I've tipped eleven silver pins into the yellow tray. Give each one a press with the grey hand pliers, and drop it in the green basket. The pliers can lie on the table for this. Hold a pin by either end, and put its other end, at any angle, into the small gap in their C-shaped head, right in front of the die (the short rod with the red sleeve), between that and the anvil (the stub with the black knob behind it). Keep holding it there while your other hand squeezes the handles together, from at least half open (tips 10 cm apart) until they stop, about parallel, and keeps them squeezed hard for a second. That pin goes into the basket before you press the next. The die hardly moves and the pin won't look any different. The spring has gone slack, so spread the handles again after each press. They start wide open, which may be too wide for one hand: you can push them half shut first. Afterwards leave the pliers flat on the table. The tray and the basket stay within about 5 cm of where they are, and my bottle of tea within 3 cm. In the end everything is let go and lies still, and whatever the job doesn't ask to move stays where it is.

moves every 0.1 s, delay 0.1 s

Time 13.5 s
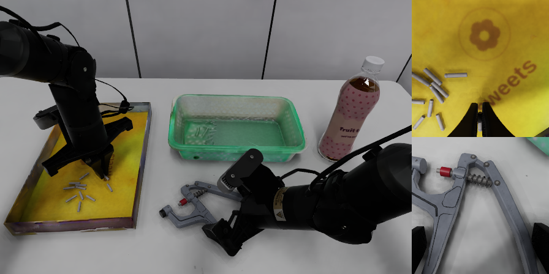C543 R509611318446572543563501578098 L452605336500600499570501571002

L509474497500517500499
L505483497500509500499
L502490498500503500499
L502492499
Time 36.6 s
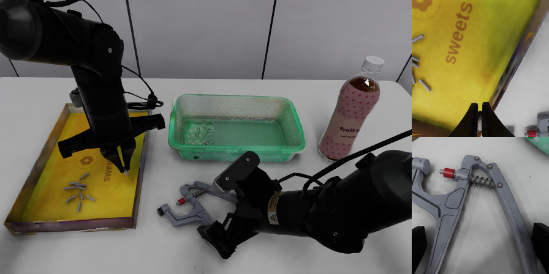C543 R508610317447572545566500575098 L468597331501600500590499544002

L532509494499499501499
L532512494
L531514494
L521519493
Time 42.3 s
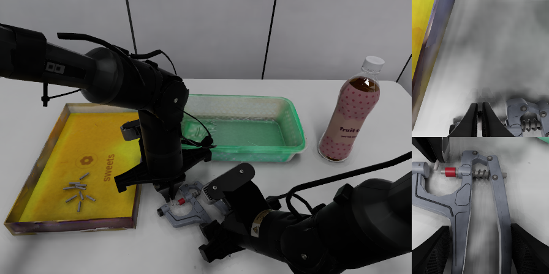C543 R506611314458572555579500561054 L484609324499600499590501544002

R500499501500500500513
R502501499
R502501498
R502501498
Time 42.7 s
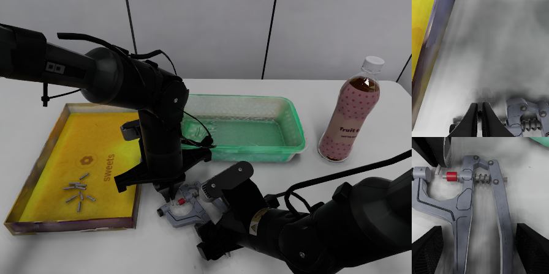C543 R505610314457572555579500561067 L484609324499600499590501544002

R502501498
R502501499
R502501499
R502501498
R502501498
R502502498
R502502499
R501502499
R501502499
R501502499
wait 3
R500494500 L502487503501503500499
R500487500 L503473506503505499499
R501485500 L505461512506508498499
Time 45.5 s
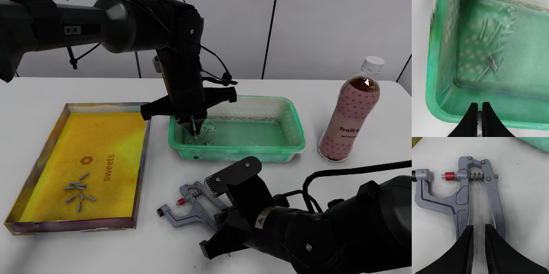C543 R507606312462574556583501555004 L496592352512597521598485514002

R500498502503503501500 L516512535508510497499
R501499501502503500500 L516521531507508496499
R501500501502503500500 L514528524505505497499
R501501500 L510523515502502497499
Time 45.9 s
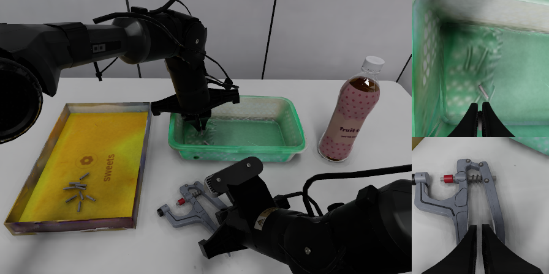C543 R508605312463573558585501553004 L499600361515596525599484504002

R501507501 L507511508501500497514
R501513501 L506499505502500497510
R501516500 L504483504502500497505
R500516500 L502472503502500497500
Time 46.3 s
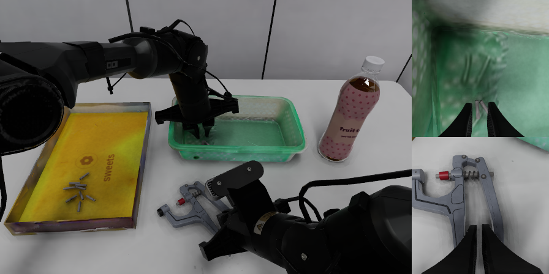C543 R508608312464573559586500552004 L499604362515596525599483504012

R499510501 L495463499501504499500
R498504501 L489456494499509501500
R501500502501497500500 L477465489498512503500
R504500504501494500500 L468475485497513503500
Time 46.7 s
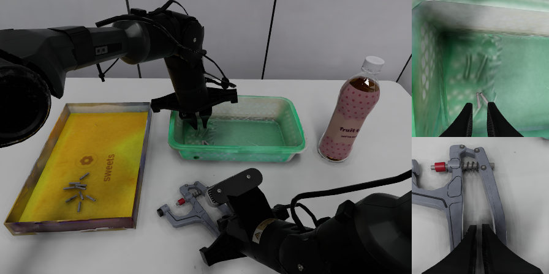C543 R508611312463573558585500553004 L495594361515596523599486495012

R504500503501494500500 L473486487497509502500
R506499504500493501500 L472493486497509503500
R506498505500492501500 L469494484497511503500
R505498505500494501500 L476494486497509502500
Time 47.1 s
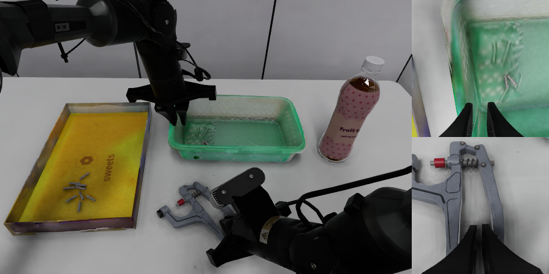C543 R510611313459572556580500559004 L485593357513598517599490486012

R505498505500493501524 L474492486498510501500
R507499505500492501525 L470492486498510502500
R506499504500494500513 L476493487498509501500
R503499502500497500515 L474493488498510501500
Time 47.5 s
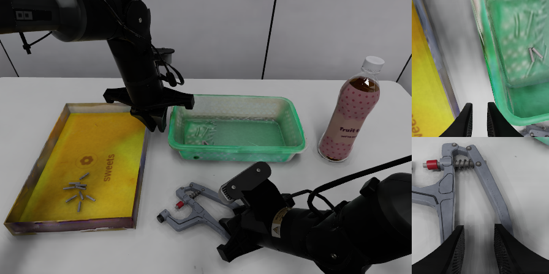C543 R512611314454572552575500566027 L475592352510599512597493476012

R501498501500499500514 L470493486498511502500
R501499501500500501508 L476493487498509502500
R501499501500500500516 L473494486498510502500
R501499501500500500515 L469494484497511503500
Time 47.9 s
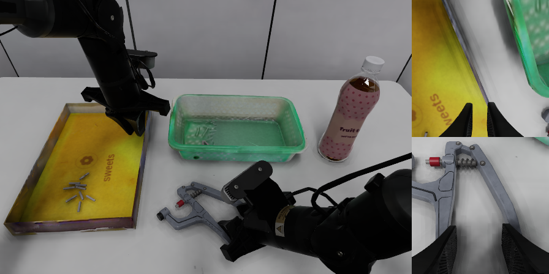C543 R512611314454572552575500567048 L466592349509599509594495467012

R500499501500500500508 L475495486498509502500
L472494486498509502500
L468494484497510503500
L474494486498510502500
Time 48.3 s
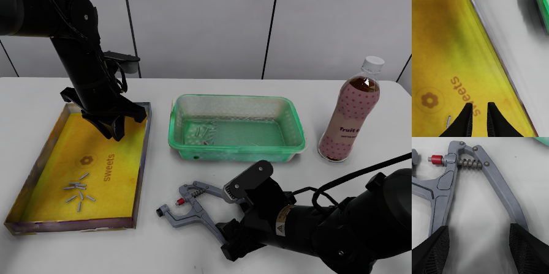C543 R512611314454572552575500567055 L456591345506600506590497457012

R500499500500500500493 L473498486497510503500
R500499500500500500492 L474500486497510503500
R500500500500500500495 L477501487497510503500
R500497500 L482505490498510503500
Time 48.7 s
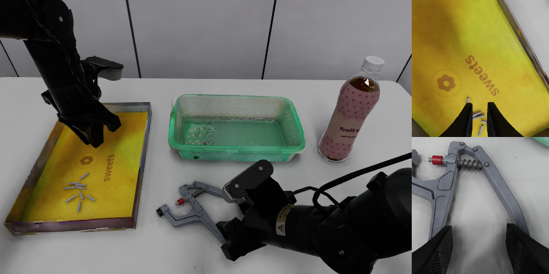C543 R512610314454572552575500567048 L447592341504600502585498448012

R500495500 L488508493498509503500
R500494500 L492509495498508503500
R500494501 L494508497499506503500
R500496501 L496507498499504502500
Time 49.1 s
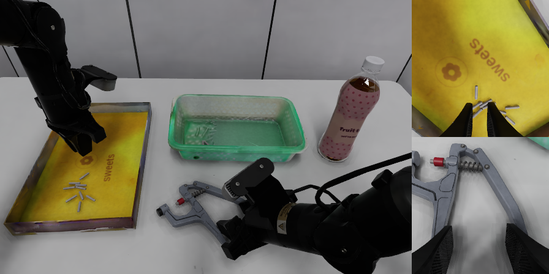C543 R512609314454573551575500567048 L444595339500600499580499440012

R500495501 L498507499
R499494502 L499508500
R499493502 L500509501
R499493502 L500510500500502500500
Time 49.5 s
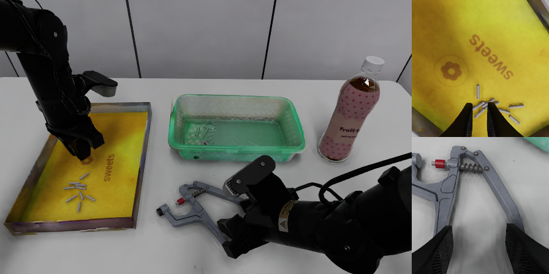C543 R512608314454573551575501567048 L443597338499600498579499439012

R499493502 L500509500
R498495503 L500506500
R498497503 L500503501
R498497503
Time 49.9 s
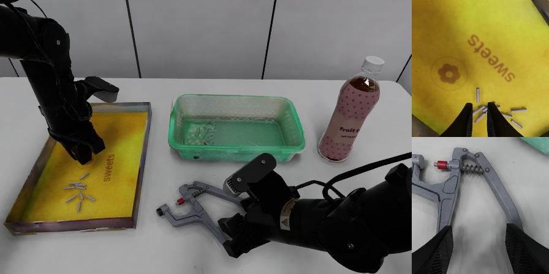C543 R513607313454573551574500567048 L443599338499600497578499438012

R498497503
R498497503
R498498503
R499499501
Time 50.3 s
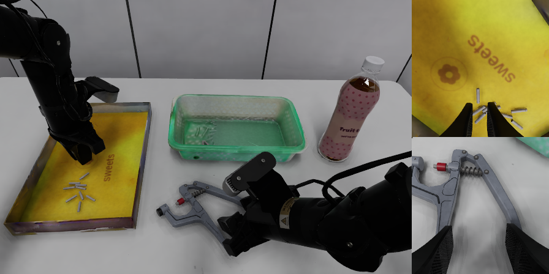C543 R512606314454573551574500567048 L443599338499600498578499438012

hold
hold
hold
R496500502500497501540 L499509500
R493500505500495501540 L499518500
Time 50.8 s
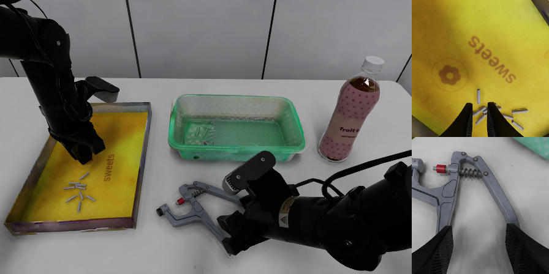C543 R512606314454572551574500567062 L443600338499600498578499438012

R491500507500493501537 L499523500500499500500
R491503506500492499518 L499522500
R495505502499494499506 L499513501
R495506502499494499500 L499509501
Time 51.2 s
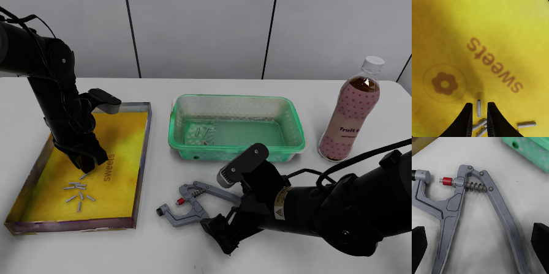C543 R509604317449571549569500572098 L443607338499600498578499438012

R494506503498493499500 L500508501
R496508503498495499500 L500508500
R499511501498497499500 L500507499
R501514499 L500505499
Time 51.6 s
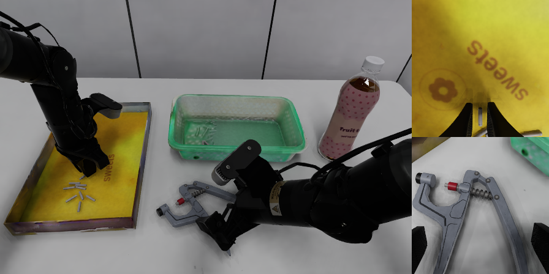C543 R507605318446571545565501576098 L443609338499600498578499438012

R501514499 L500504500
R500512500 L500503500
R499511500
R500508500
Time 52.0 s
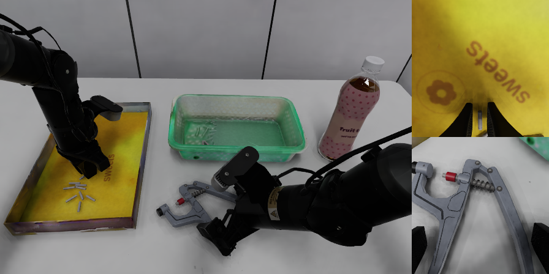C543 R507609318447572544564501577098 L443610338499600498578499438012

R500505500
R501504500
R501503500
R501503500
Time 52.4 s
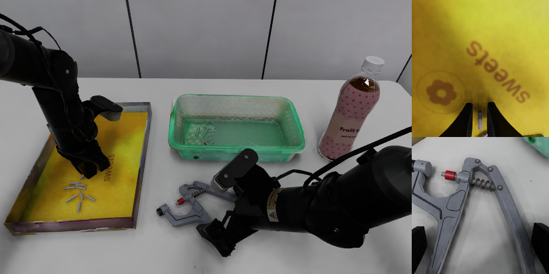C543 R507610318447572544564501577098 L443610338499600498578499438012

R501503500
R501503499
R500502499
R501502499
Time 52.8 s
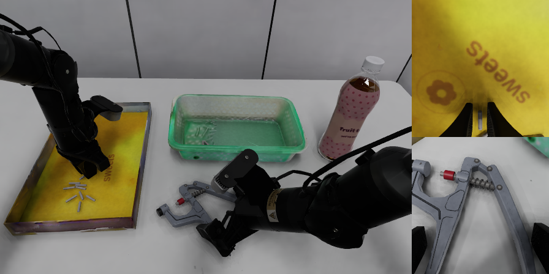C543 R507610318446572545564501576098 L443610338499600498578499438012

R501501499
hold
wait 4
L500501500500500500489
L500501500500500500489
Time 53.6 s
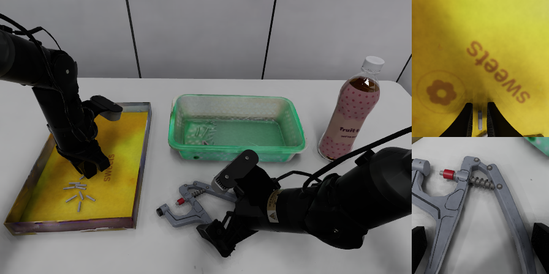C543 R507610318446572544565501576098 L442610339499600499579500438003

L501501498
L501501497
L502501497
L501501497
L501500498
L501494498
L501488498
L505479497500492499498
L509471496500484499498
L511464498501478500498
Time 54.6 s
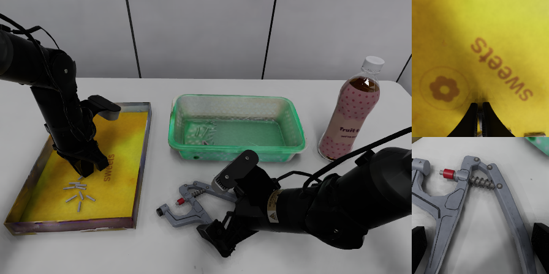C543 R507610318446572544565501576098 L442608337499600497583499444003

L513461500502476500498
L509469503503483500498
L505478504503491499498
L502485505503497499498
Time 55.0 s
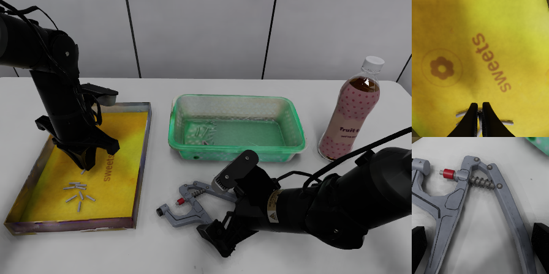C543 R507610318446572544565501576098 L445602336499600496593500462003

L502486505
L502486505
L502486505
L501489505
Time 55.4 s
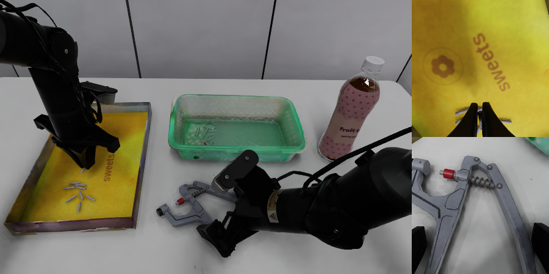C543 R507610318446572544565501576098 L445600337499600497593500462003

L501493503
L501497501
hold
hold
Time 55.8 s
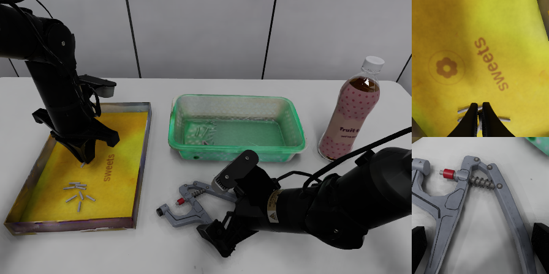C543 R507610318446572544565501576098 L446599338499600499593500462003

hold
L510500498500492500498
L520500496500484500498
L532499493500478500498
L538500491500476500498
L541501489499477501498
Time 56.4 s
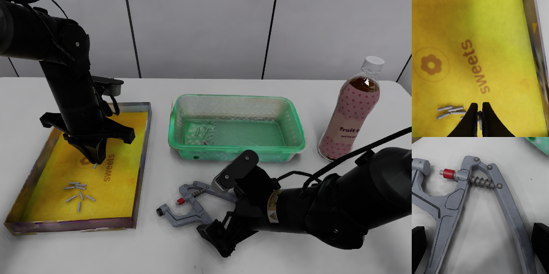C543 R507610318446572544565501576098 L455598336500600500598500482003

L541502489499478501498
L534504490499482501498
L533505491499483501498
L534506491499482502498
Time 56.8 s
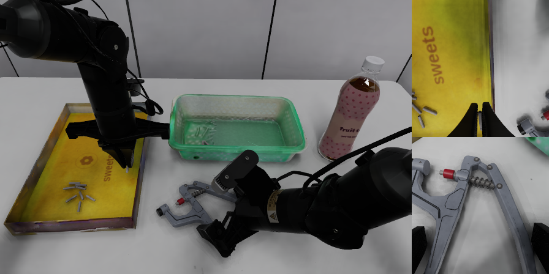C543 R507610318446572544565501576098 L468597333501600500600499504003

L531506491499484502498
L527513490499483502498
L522518490499483502498
L517520492499484502498
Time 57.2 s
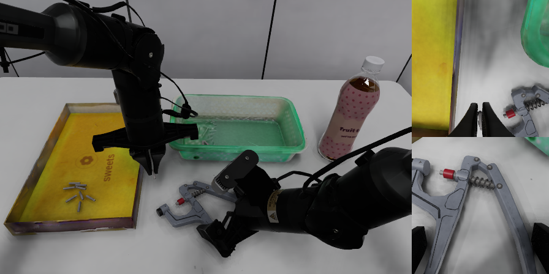C543 R507610318446572544565501576098 L479598329500600499597500523003

L511521494500485501498
L506520497501487501498
L503520498501489501498
L501520497500491501498
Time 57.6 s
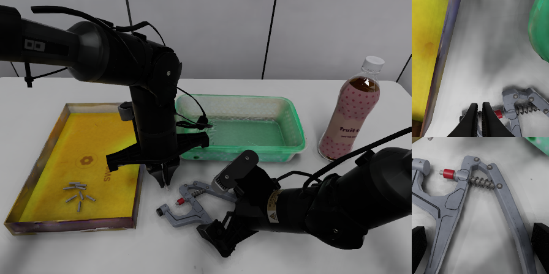C543 R507610318446572544565501576098 L483603327500600498592501539003

L500517498500494501498
L500515498500497501498
L500515497
L501516496
